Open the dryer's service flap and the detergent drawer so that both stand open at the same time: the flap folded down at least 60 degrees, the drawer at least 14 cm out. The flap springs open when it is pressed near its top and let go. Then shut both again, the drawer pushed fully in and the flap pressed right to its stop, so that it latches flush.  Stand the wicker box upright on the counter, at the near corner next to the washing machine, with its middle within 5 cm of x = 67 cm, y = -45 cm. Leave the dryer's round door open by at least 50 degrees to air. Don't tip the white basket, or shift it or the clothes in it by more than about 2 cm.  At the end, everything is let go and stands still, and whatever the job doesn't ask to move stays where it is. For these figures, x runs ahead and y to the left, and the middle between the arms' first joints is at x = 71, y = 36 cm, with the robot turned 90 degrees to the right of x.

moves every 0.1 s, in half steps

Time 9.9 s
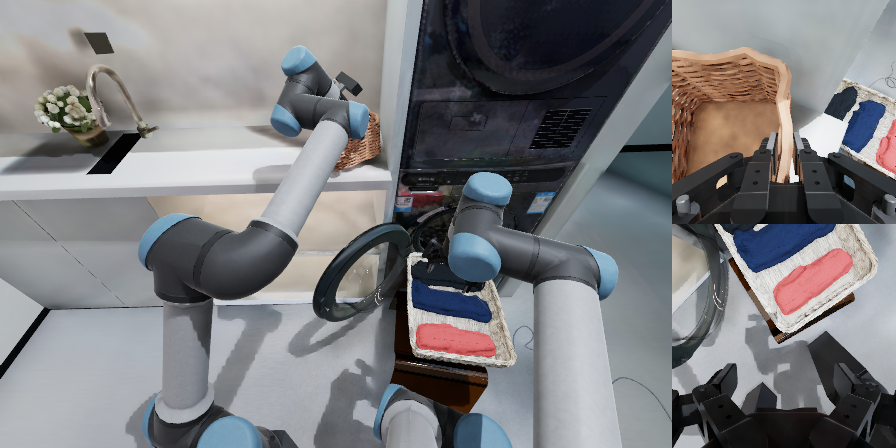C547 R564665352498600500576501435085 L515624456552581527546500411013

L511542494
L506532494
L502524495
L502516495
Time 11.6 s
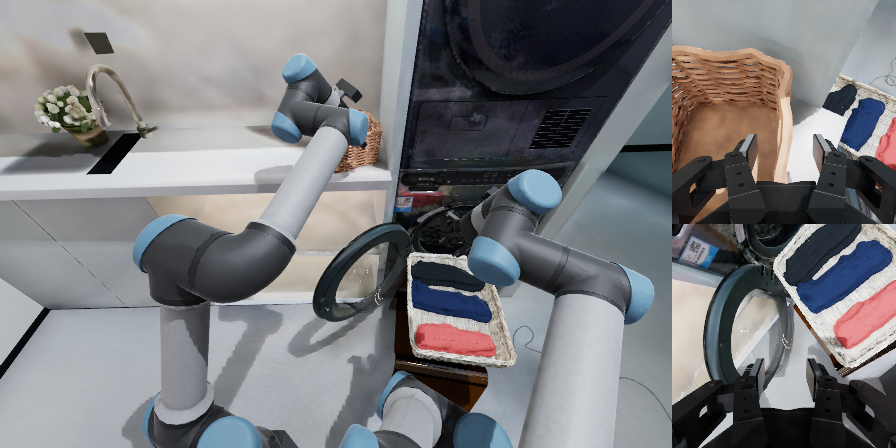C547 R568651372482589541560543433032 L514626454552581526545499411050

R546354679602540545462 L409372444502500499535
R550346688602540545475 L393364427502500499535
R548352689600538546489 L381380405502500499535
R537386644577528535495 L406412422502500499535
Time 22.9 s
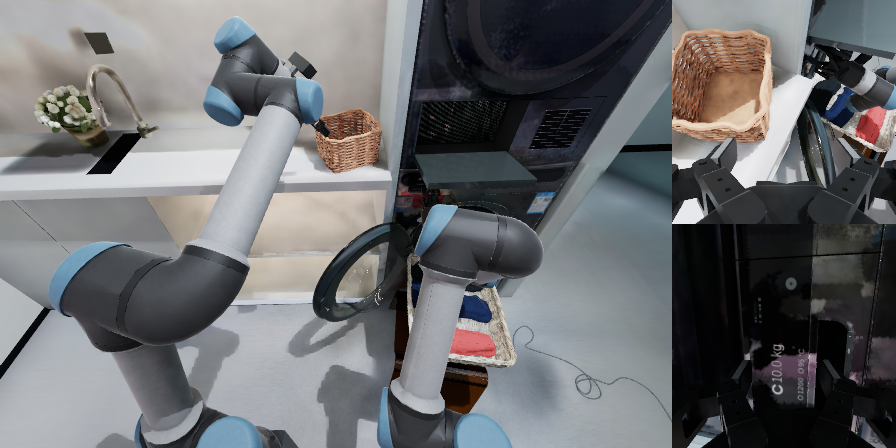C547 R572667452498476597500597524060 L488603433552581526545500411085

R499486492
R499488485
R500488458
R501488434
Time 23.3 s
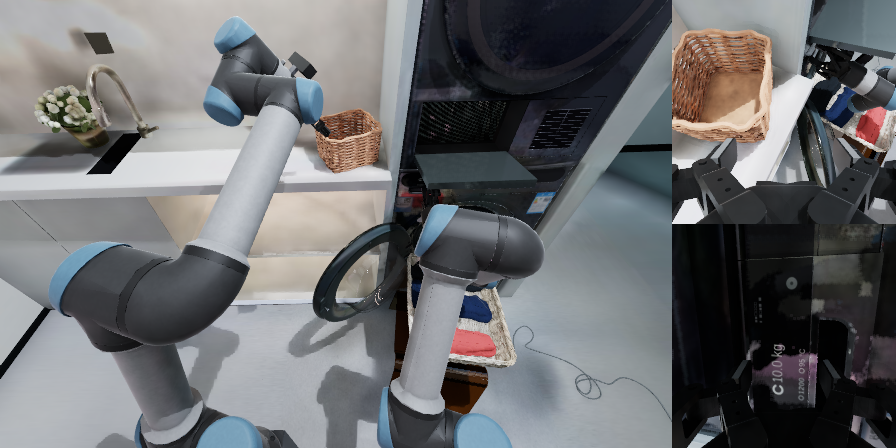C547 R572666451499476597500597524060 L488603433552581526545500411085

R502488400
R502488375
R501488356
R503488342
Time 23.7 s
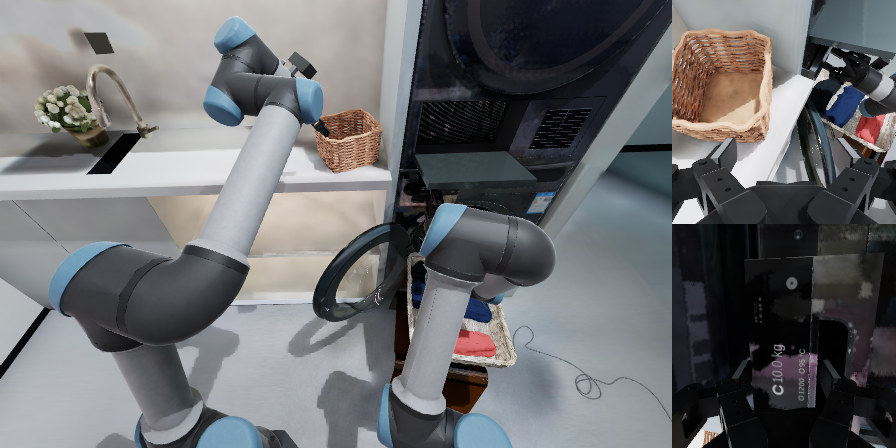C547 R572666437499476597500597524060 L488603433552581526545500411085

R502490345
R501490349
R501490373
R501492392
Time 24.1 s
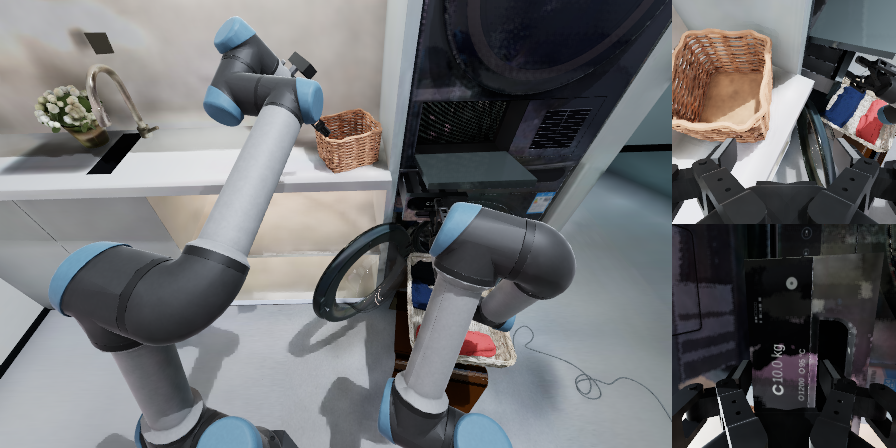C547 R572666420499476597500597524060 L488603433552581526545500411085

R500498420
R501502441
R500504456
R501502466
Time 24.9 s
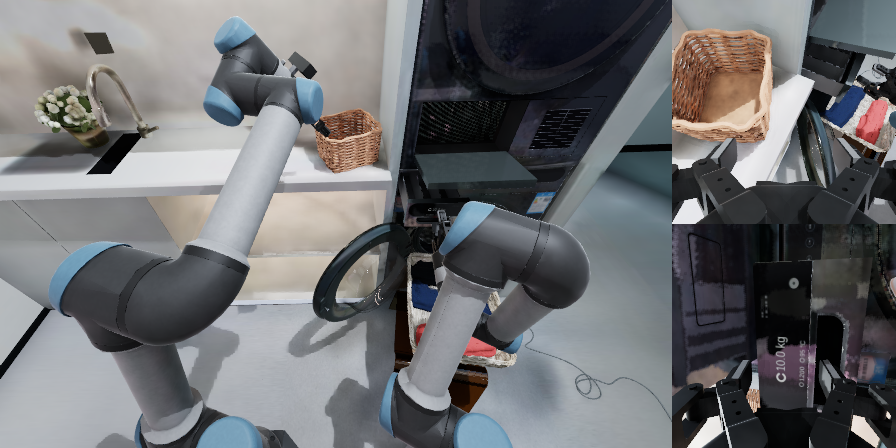C547 R572667409498475597500597525060 L488603433552581526545500411085

R503500484
R502500489
R502498493
R502498495
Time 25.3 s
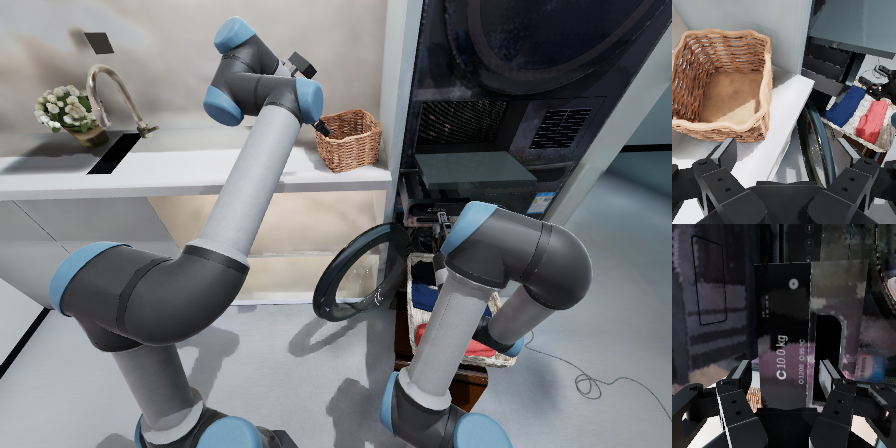C547 R572667408498475597500597525060 L488603433552581526545500411085

R501498497
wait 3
R500490500509500501500
R500482500515500501500
R500474500526500502500
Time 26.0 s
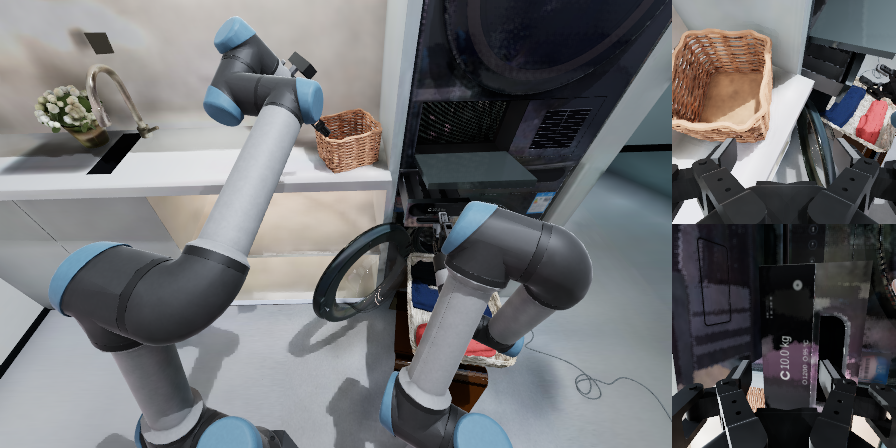C547 R572666407499473596500596527060 L488603433552581526545500411085

R499468503532500502500
R498470507532500502500
R498472513532500500500
R497480528523500500500
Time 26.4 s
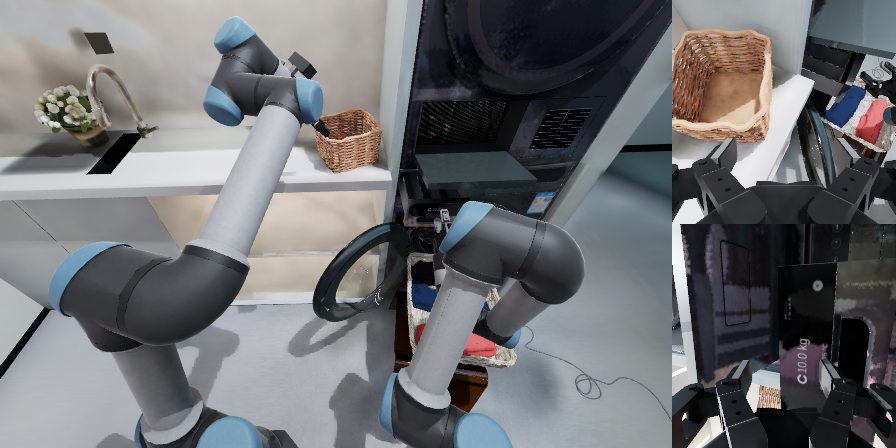C547 R573662408499460592500592540060 L488603433552581526545500411085

R497488541515500499500
R496496569508500499500
R496500592
R496502624
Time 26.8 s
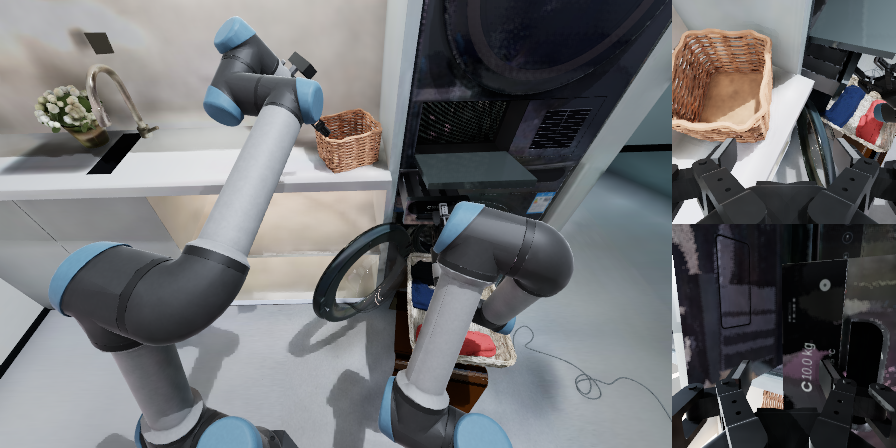C547 R573661415499456590500590544060 L488603433552581526545500411085

R495504646
R495504658
R494504663
R494504642
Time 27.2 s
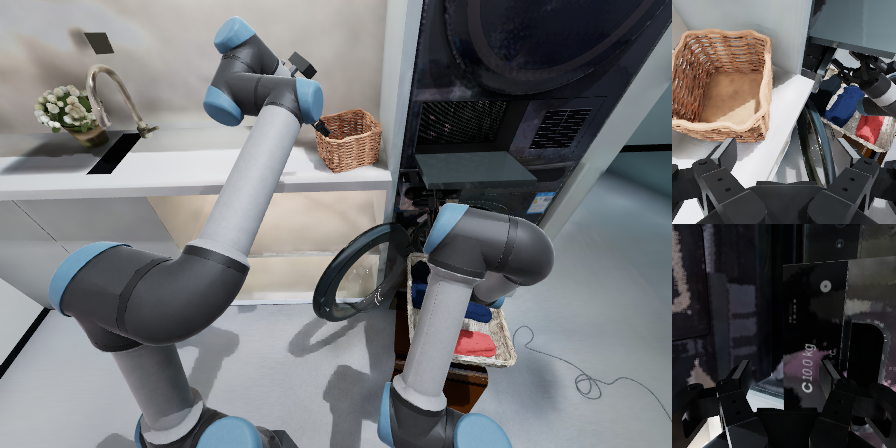C547 R572661432499455589500589545060 L488603433552581526545500411085

R495504620
R494504589
R494504563
R495506546
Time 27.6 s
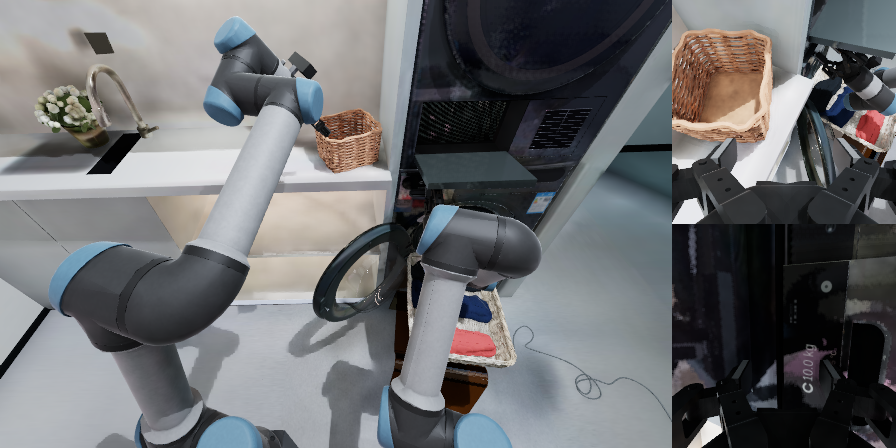C547 R572661444499455589500589545060 L488603433552581526545500411085

R496506537
R496506531
R495506529
R495506523
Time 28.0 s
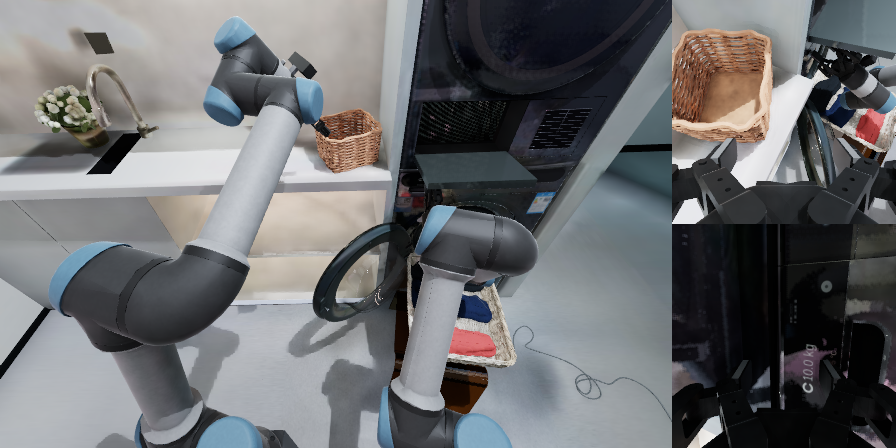C547 R572661447499455589500589545060 L488603433552581526545500411085

R495506516
R497506491
R497506465
R502508419494498500460
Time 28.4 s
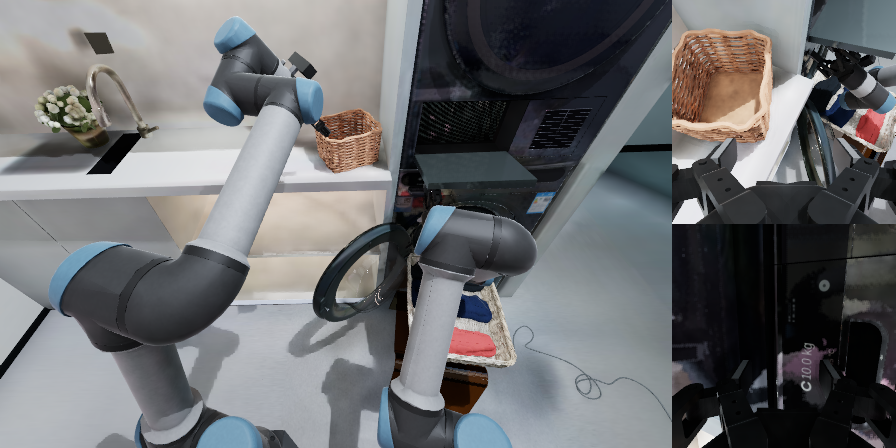C547 R572661447499456590500590544060 L488603433552581526545500411085

R508508377490498501460
R520502343479498501460
R530496321471500501490
R538468333481500500460
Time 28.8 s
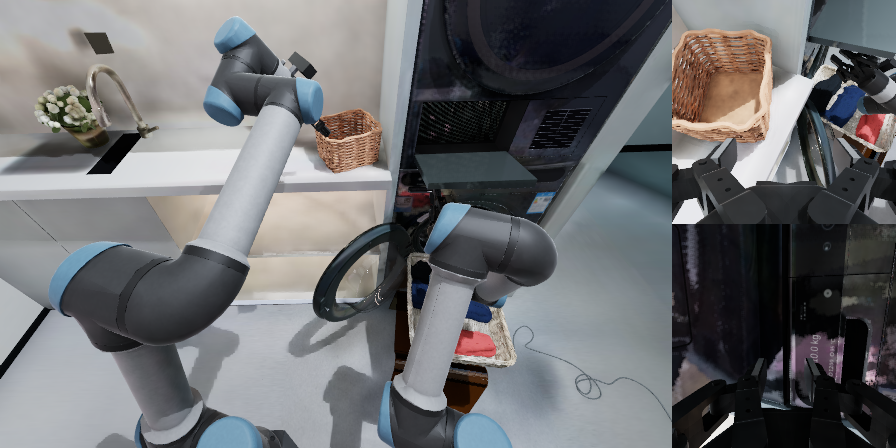C547 R574662430498462593499593538028 L488603433552581526545500411085

R542444352494500500465
R543408384506500500479
R543382409517500500480
R533362442517500500487
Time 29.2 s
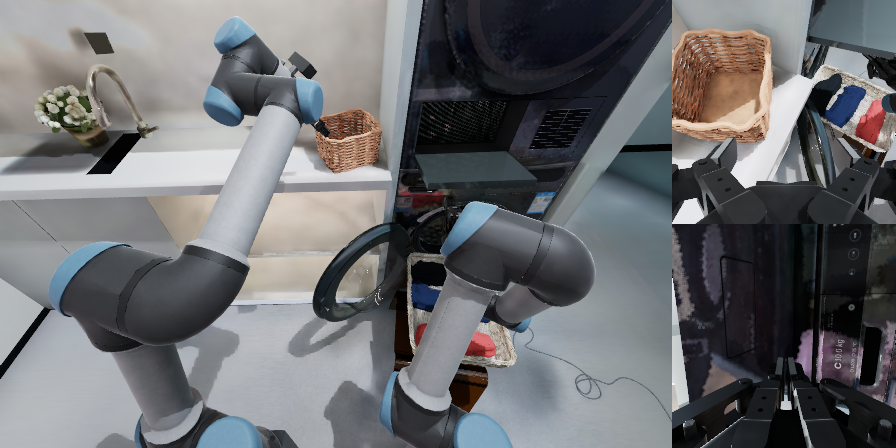C547 R580653416499462593499593538002 L488603433552581526545500411085

R523350467515500499500
R514346497508500499500
R506342523
R502346548496500499500
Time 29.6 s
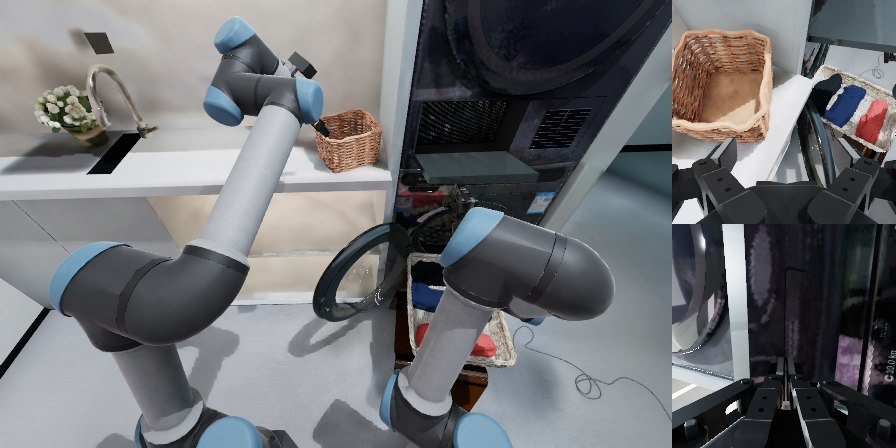C547 R582635414499459591499591541001 L488603433552581526545500411085

R500350568491500499499
R498360587487500498499
R498370604483500500499
R496388613481500500499
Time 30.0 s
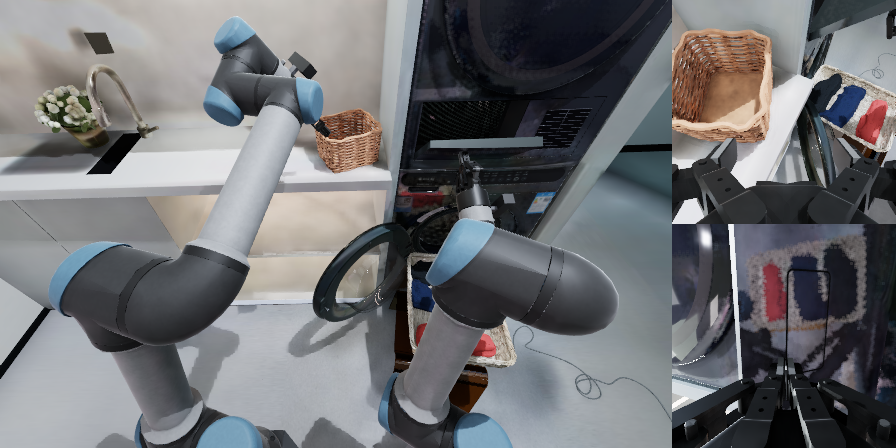C547 R582619424498463593499593537001 L488603433552581526545500411085

R496404618478500499499
R494422612481500500499
R496436605483500500499
R496446592487500498499
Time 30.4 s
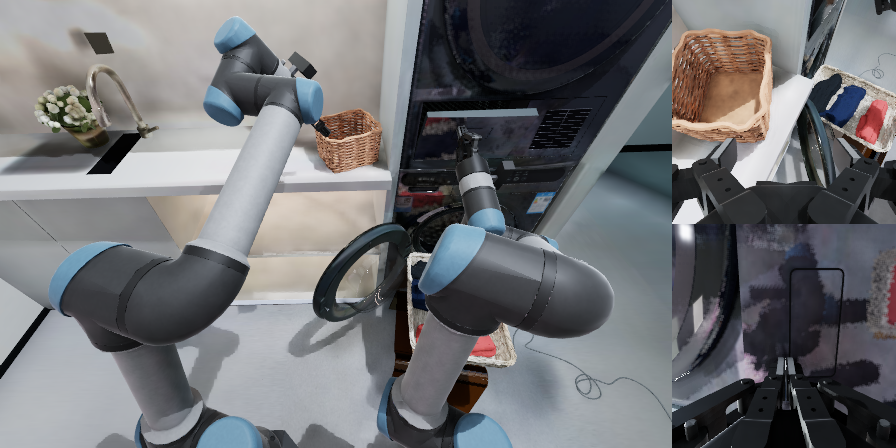C547 R582609438498471596499596529001 L488603433552581526545500411085

R495456584489500499499
R495470561491500499499
R497482541
R498490524
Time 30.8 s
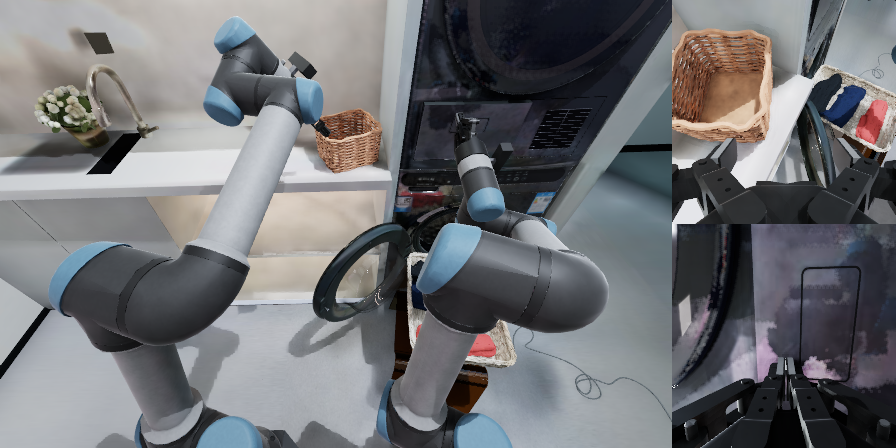C547 R582605446498475597500597525001 L488603433552581526545500411085

R498496513
R498498507
R497500503
hold
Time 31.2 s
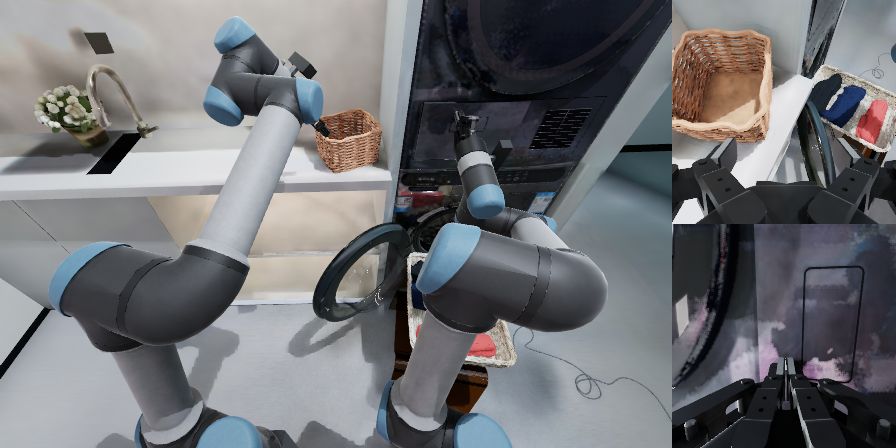C547 R582604447498476597500597524001 L488603433552581526545500411085

hold
R499502503
hold
R499502504
R499502504
R499500504
R500500506
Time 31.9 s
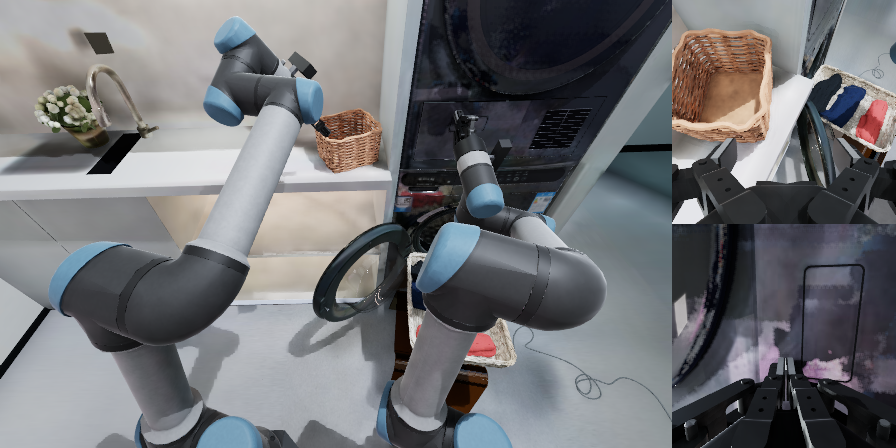C547 R581604448498476597500597524001 L488603433552581526545500411085

R500500506
R500500506
R500500506
R500500506
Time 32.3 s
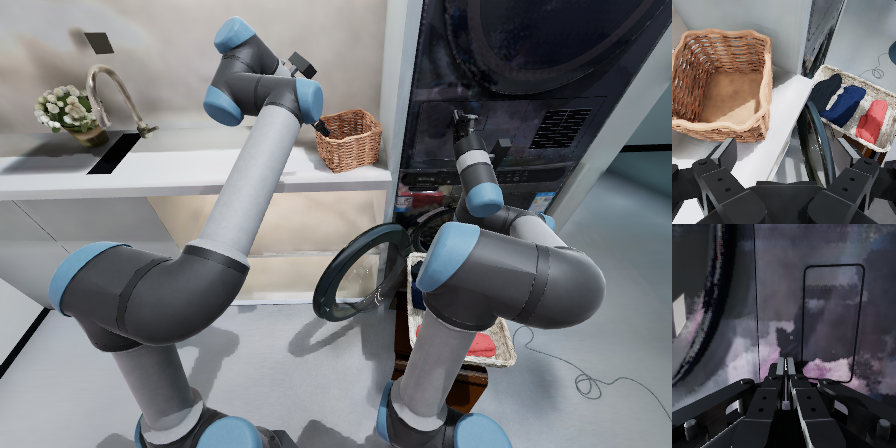C547 R581604449498476597500597524001 L488603433552581526545500411085

R500500506
R500502506
R500502506
R500502506
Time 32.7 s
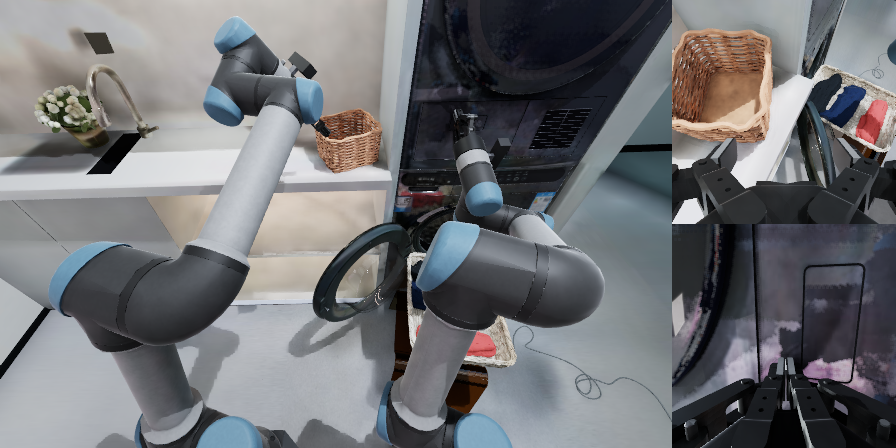C547 R581604449498476597500597524001 L488603433552581526545500411085

R500500506
R500500500
hold
R499500498
hold
R505498484
R508496468
R528490446501500496540
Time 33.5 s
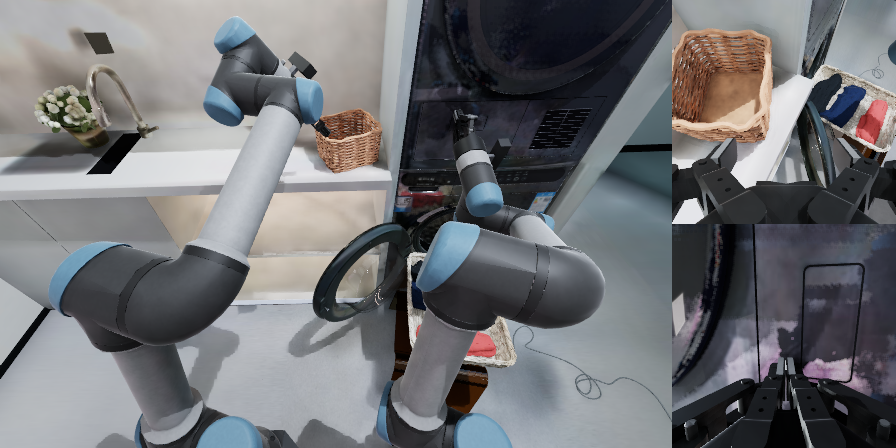C547 R582605448498476597500597524001 L488603433552581526545500411085

R546484431502500493540
R591468431506500481540
R626454436507500472540
R654444449509498465540
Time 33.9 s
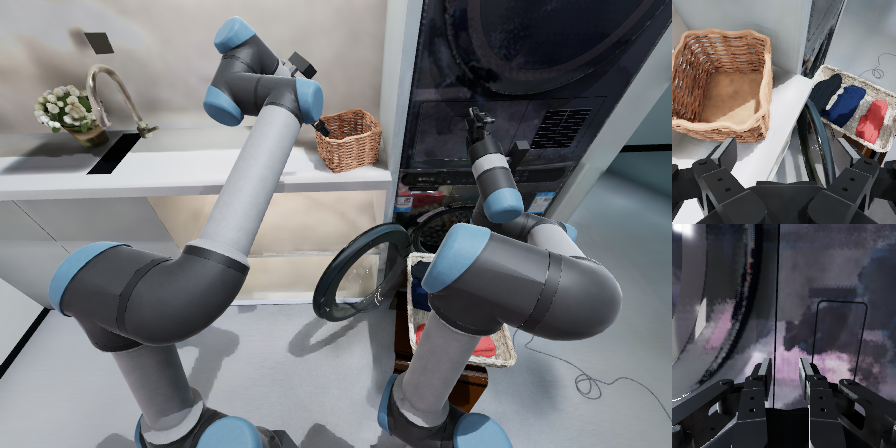C547 R591602441496474597506596526033 L488603433552581526545500411085

R669436461512498460540
R676428476511498458540
R680426489512500460540
R684422507510500463537
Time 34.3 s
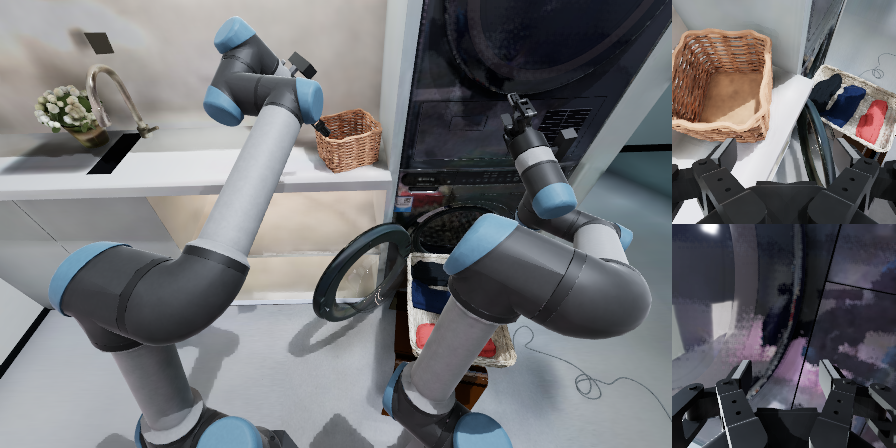C547 R611593439490471595521593530067 L488603433552581526545500411085

R684418519509500465525
R674420527508500468510
R663424531507500470500
R634438526504500475500
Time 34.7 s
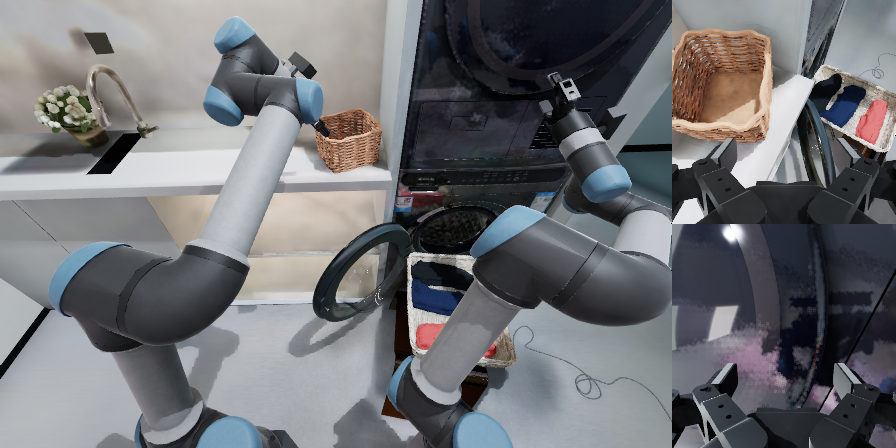C547 R631584442486469594533588534085 L488603433552581526545500411085

R607450523504500482500
R572468513502500489500
R547480507502500493500
R528490501
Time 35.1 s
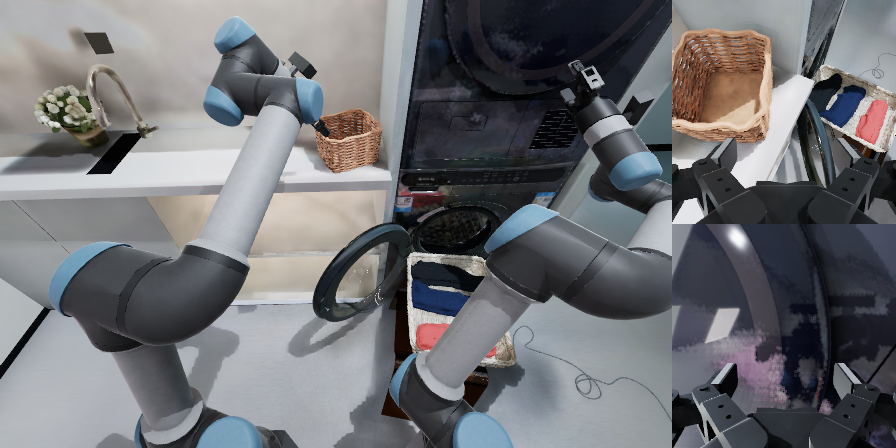C547 R641579445483469594539585535085 L488603433552581526545500411085

R516496499
R512498498
R509500497
R508500497
